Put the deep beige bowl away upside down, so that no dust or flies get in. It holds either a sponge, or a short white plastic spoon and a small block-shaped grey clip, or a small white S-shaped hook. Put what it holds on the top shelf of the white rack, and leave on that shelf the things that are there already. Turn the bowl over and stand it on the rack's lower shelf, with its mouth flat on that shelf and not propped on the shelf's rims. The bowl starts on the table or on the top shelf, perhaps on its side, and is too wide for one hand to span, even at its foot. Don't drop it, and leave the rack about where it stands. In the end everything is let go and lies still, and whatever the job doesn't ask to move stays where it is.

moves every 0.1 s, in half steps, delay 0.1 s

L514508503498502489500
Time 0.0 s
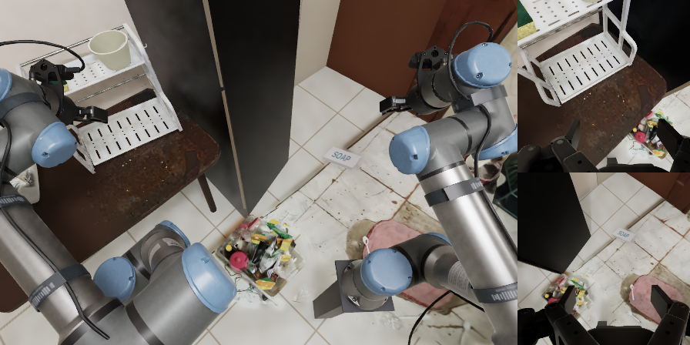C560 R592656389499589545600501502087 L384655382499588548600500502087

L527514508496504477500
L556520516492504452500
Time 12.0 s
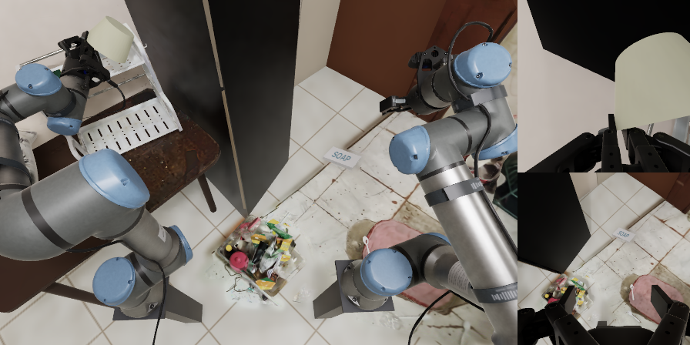C560 R592656389499589545600501502087 L370641451497486599542590514010

L528612400494476470490
L509636412495472468490
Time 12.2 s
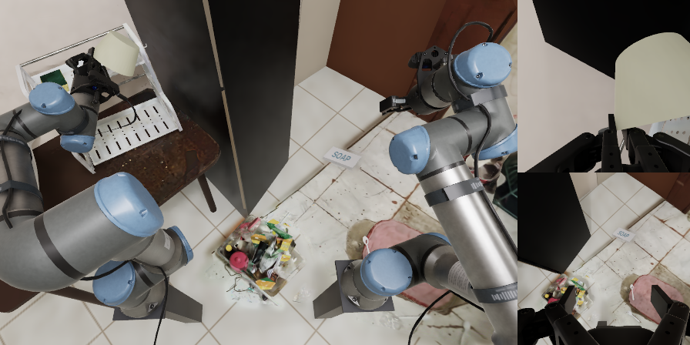C560 R592656389499589545600501502087 L374649441490488599548586515010

L504634412496470469490
L486640422497466467490
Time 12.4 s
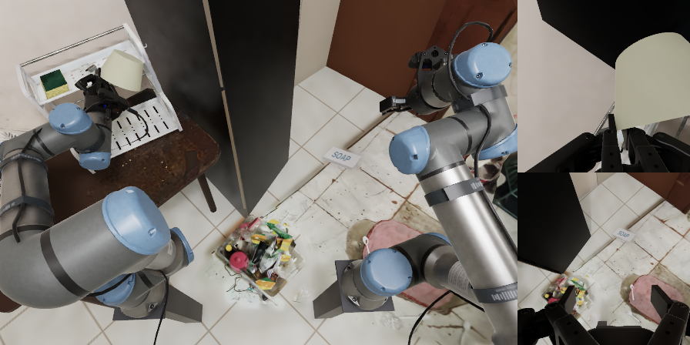C560 R592656389499589545600501502087 L374661433480491598555582518010

L471644434496464464490
L441644468495460466490
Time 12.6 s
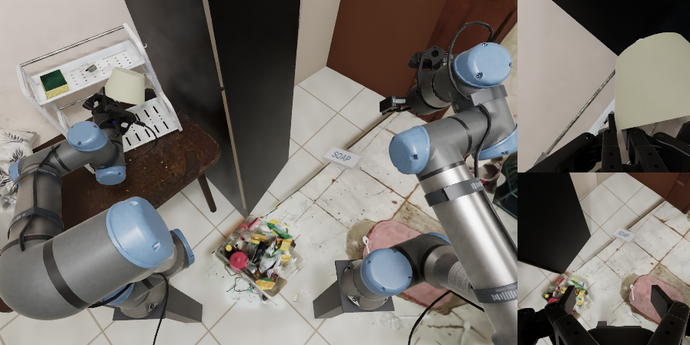C560 R592656389499589545600501502087 L372677425466496594562574526010

L424640493495460466490
L410634531496462471490
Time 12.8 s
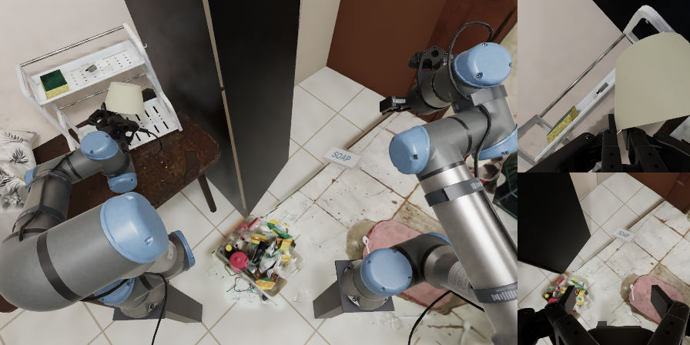C560 R592656389499589545600501502087 L367686423457500590565569531010

L407626549499464474490
L413626562499466478490
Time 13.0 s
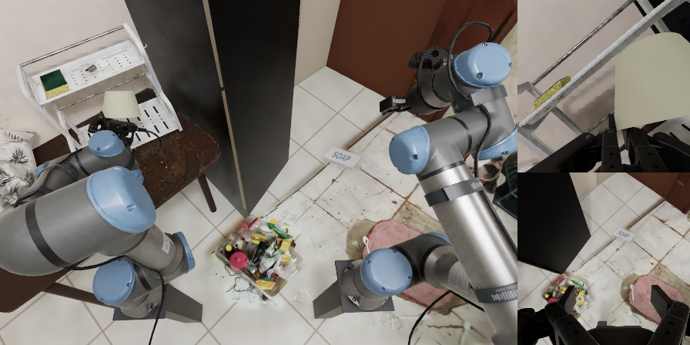C560 R592656389499589545600501502087 L359698426447506584567563538010

L421632558499468480490
L434628557498476487490
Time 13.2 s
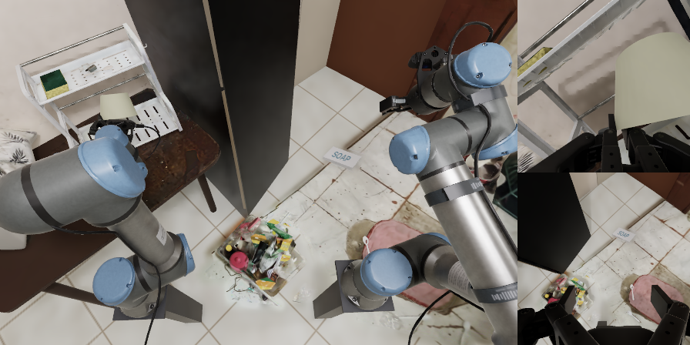C560 R592656389499589545600501502087 L351710431438510578567559545010

L443620558499484491490
L462590546501494496490
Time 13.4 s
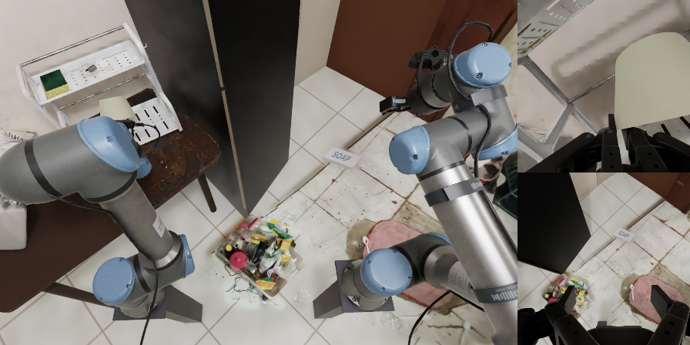C560 R592656389499589545600501502087 L344724438432513573565556551010

L474564535
L484536520
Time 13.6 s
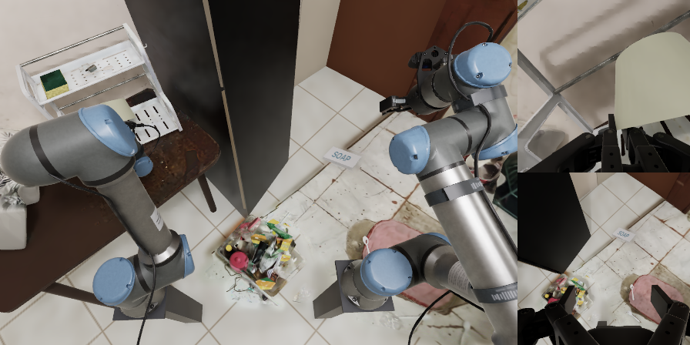C560 R592656389499589545600501502087 L342729440432513572565556551010

L488526515
L495512507
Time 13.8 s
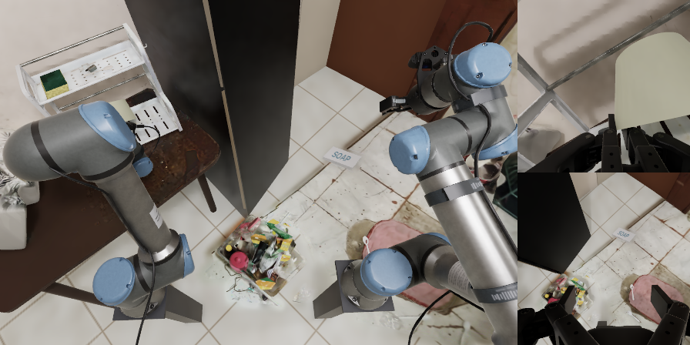C560 R592656389499589545600501502087 L340732442432513572565555552010

L499506504
hold
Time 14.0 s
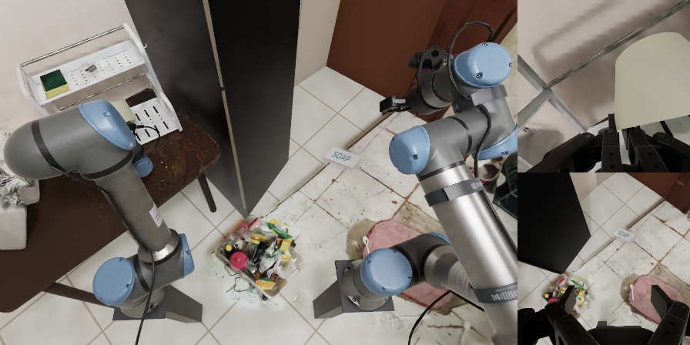C560 R592656389499589545600501502087 L340733443432513572565555552010

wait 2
L497506503497500501490
L494508504
L496508505499502497514
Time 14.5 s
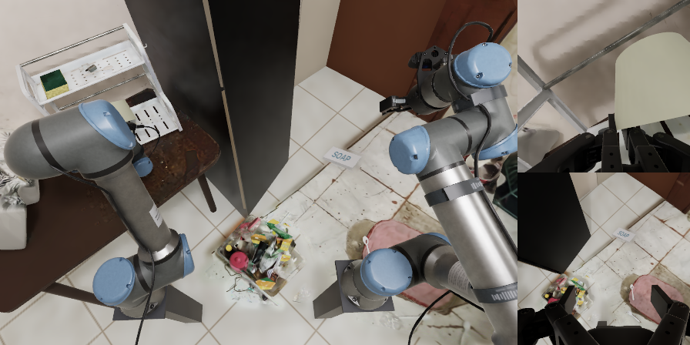C560 R592656389499589545600501502087 L340733443432513572565556551010

L497506503502504494510
L499506504504510489539
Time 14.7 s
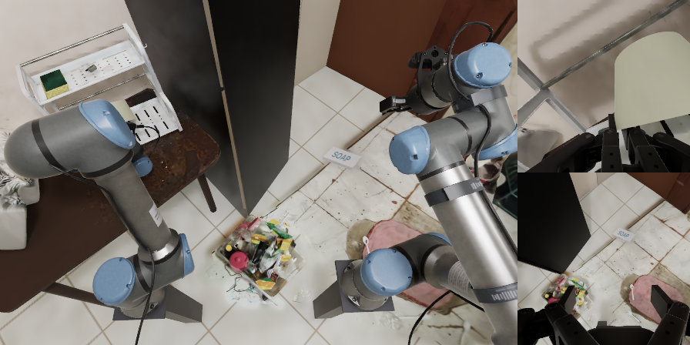C560 R592656389499589545600501502087 L340734444433514573566555551014

L499504504507514488531
L501508503504518482540
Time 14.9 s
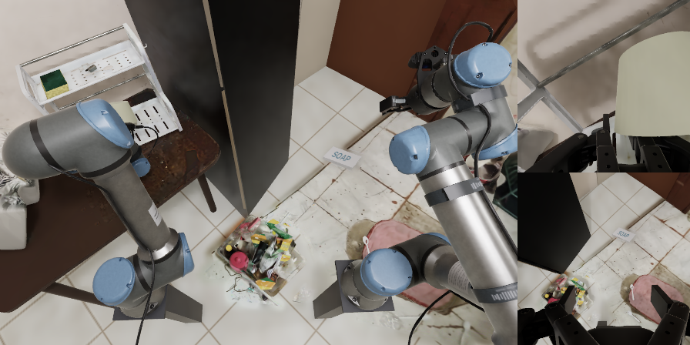C560 R592656389499589545600501502087 L339735444436515575569552549029

L504510501502518484540
L505512498495516483532
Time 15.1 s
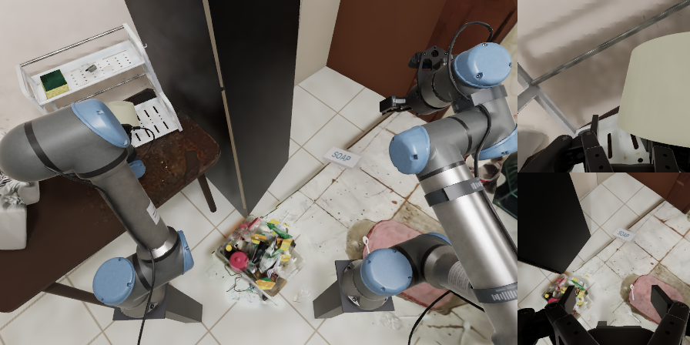C560 R592656389499589545600501502087 L340736445441517579575548546053

L508514495490514486520
L510516489486512486508
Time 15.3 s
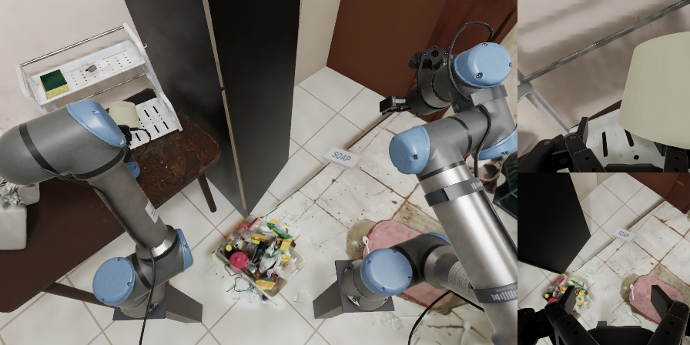C560 R592656389499589545600501502087 L341737444447523582580544540079

L512518490483512487500
L514518486481512487500
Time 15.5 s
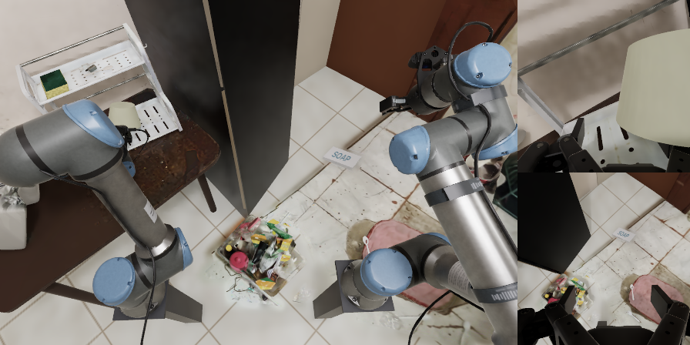C560 R592656389499589545600501502087 L341739443450528582583543536079

L513518488481514487500
L513516483483512487500
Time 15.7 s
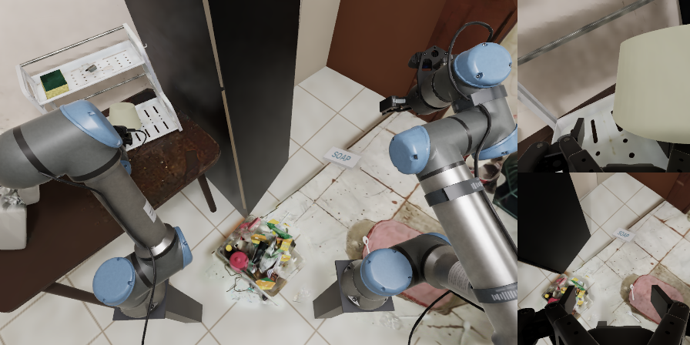C560 R592656389499589545600501502087 L343741442456536582587541528079

L511516483483510487500
L512512479483506487500
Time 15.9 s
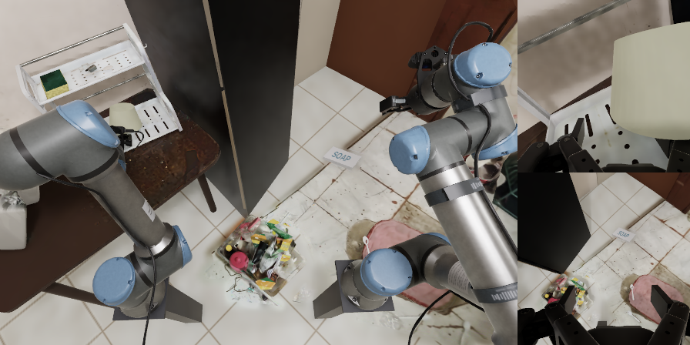C560 R592656389499589545600501502087 L344743441459541582589539524079

L511508476482504485500
L512504473483500487500
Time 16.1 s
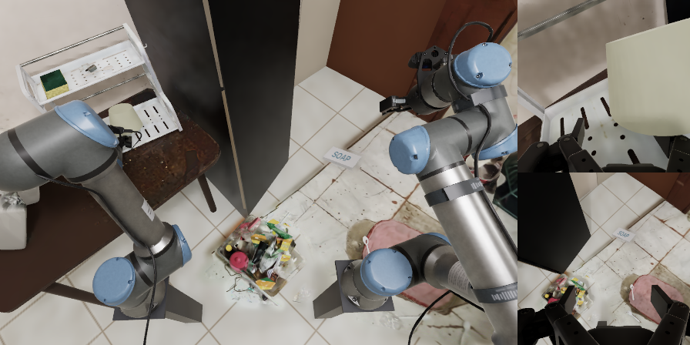C560 R592656389499589545600501502087 L345744439463547580591537520079

L510500472485498488500
L510496472490496492500
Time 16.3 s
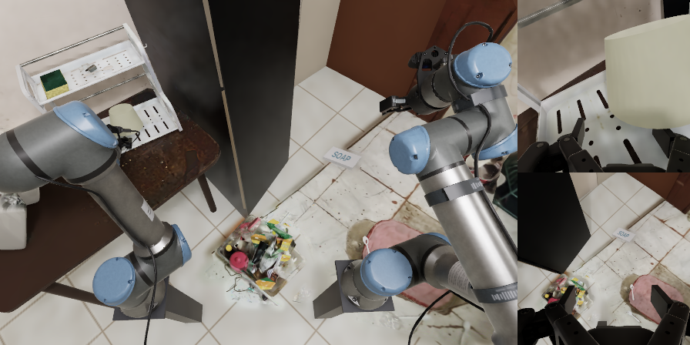C560 R592656389499589545600501502087 L346745436465553577592534519079

L510494472493496491500
L509492469494496493500
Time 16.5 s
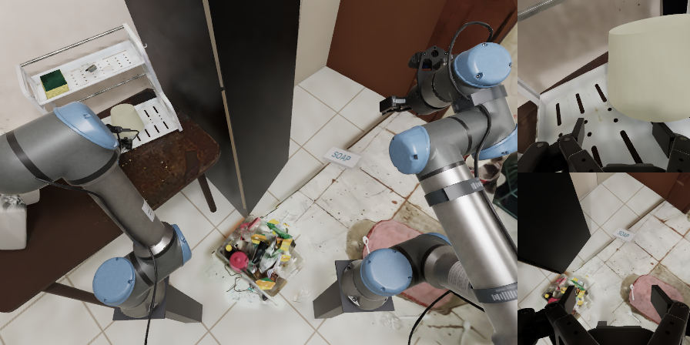C560 R592656389499589545600501502087 L347744434466556575593532518079

L510492467494498493500
L515472459496496492500
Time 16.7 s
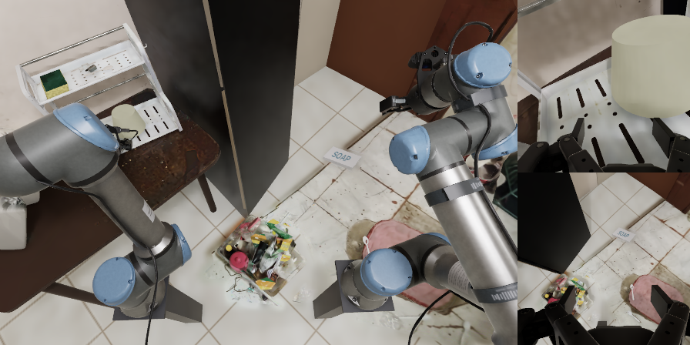C560 R592656389499589545600501502087 L348744431466559574593530519079

L520454450495494490500
L526434441496492488500
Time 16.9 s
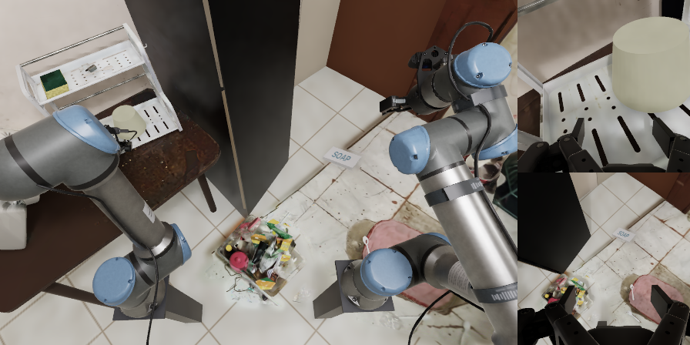C560 R592656389499589545600501502087 L350741427467561572594528520079

L526432439496492488500
L520446452499494491500
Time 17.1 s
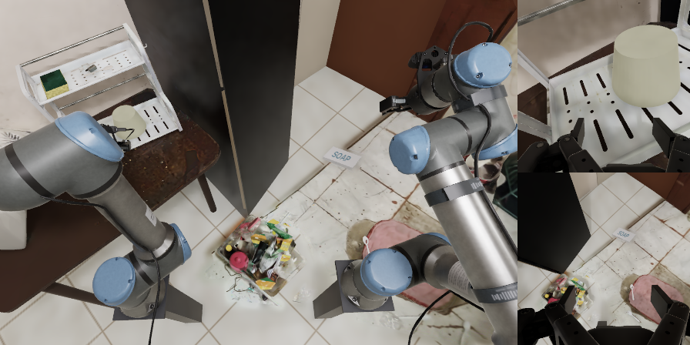C560 R592656389499589545600501502087 L352735422467563571594525521079

L515462465500496494500
L506484485
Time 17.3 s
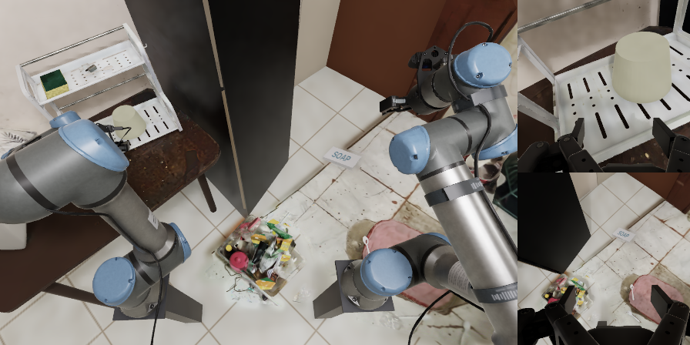C560 R592656389499589545600501502087 L354730418468564570595522523079

L503492492
hold
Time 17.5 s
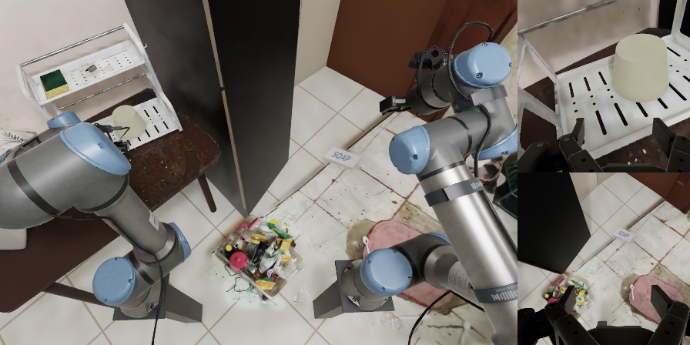C560 R592656389499589545600501502087 L354729417468564570595521524079

hold
hold
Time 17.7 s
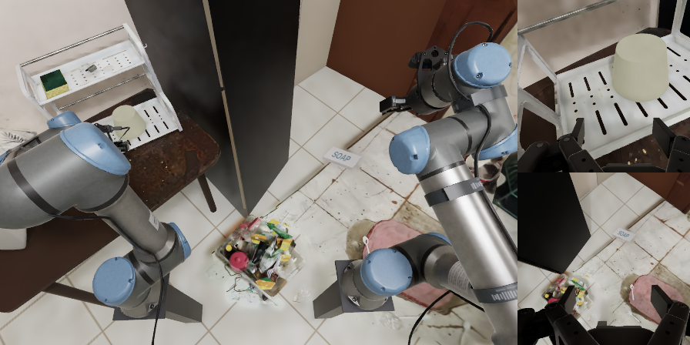C560 R592656389499589545600501502087 L354729417468564570595521524079

hold
hold
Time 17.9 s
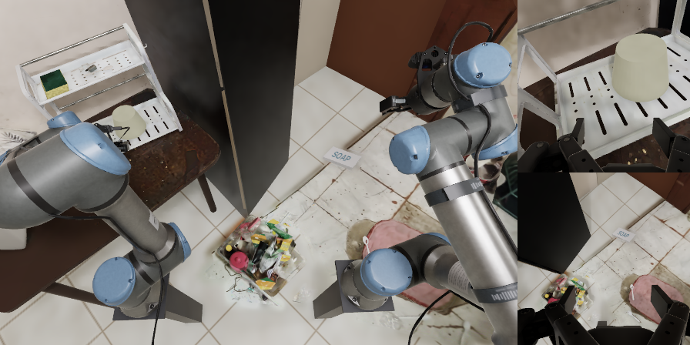C560 R592656389499589545600501502087 L354729417468564570595521524079

hold
hold
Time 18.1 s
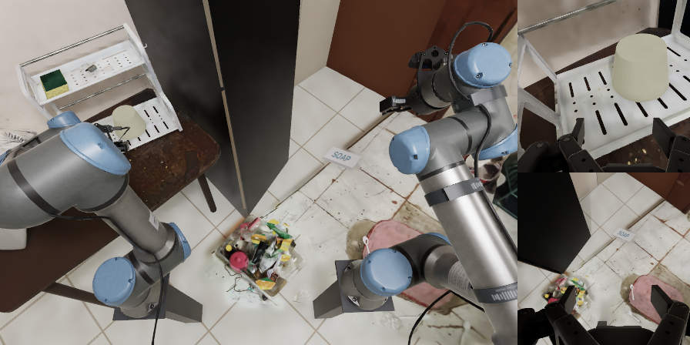C560 R592656389499589545600501502087 L354729417468564570595521524079

hold
hold
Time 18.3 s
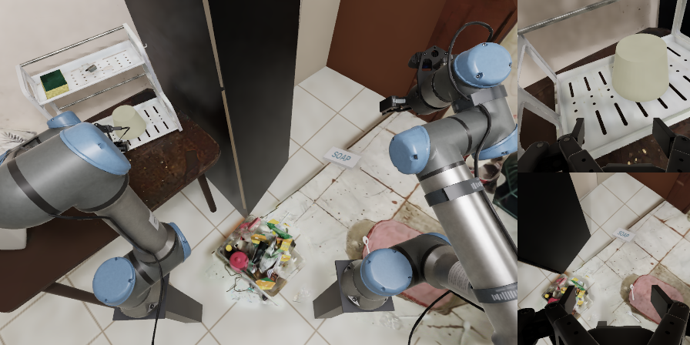C560 R592656389499589545600501502087 L354729417468564570595521524079

hold
hold
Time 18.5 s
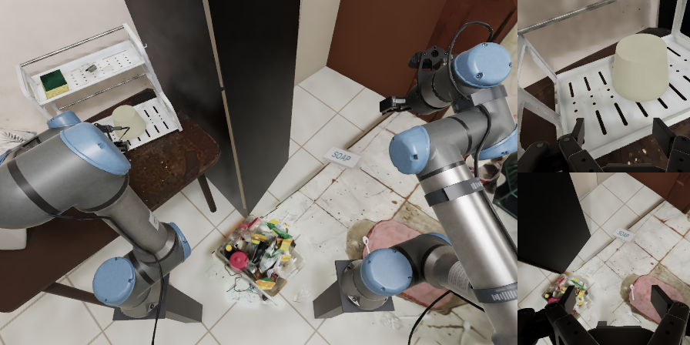C560 R592656389499589545600501502087 L354729417468564570595521524079

hold
hold
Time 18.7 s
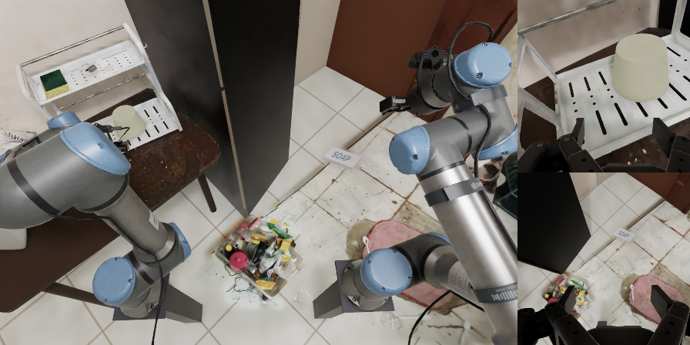C560 R592656389499589545600501502087 L354729417468564570595521524079

done
